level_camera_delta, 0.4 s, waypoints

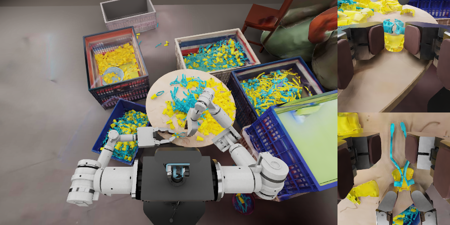R 124 1303 508, -9 99 6, -2 6 -100, 42. L 26 1336 486, 98 17 12, 12 1 -99, 28. Camera 1354, -1 89 46, 100 1 0

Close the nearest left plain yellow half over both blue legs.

R567488469495501493541 L500500500500500500499
